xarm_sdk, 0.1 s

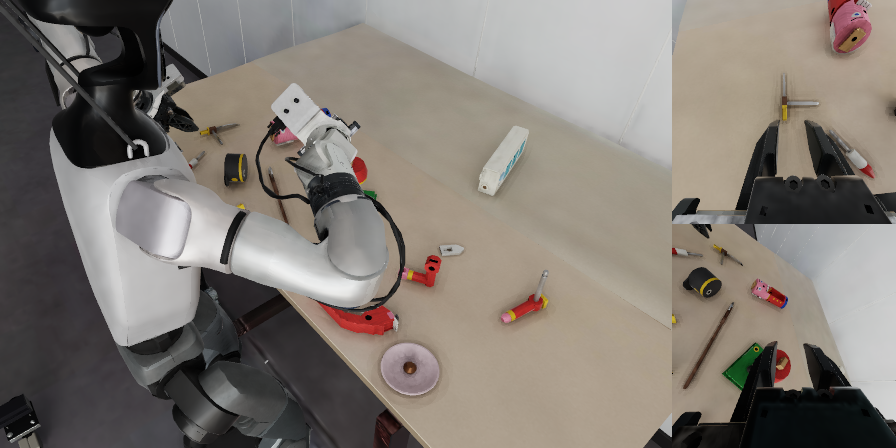R 302 25 179, 49 74 -45, 77 -13 63, 31. L 192 391 47, 74 4 -68, -5 -99 -10, 28. Camera -66 -547 624, 40 61 -69, 83 -56 0
right.set_servo_cartesian([302.5, 24.7, 179.3, 125.7, -39.2, 121.9])
right.set_gripper_position(327)
left.set_servo_cartesian([191.8, 391.3, 47.5, -171.3, -46.8, -9.1])
left.set_gripper_position(295)

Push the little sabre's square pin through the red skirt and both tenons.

right.set_servo_cartesian([308.8, 17.6, 191.1, 133.2, -30.7, 119.7])
right.set_gripper_position(321)
left.set_servo_cartesian([181.1, 397.7, 43.6, -170.3, -45.2, -9.0])
left.set_gripper_position(290)
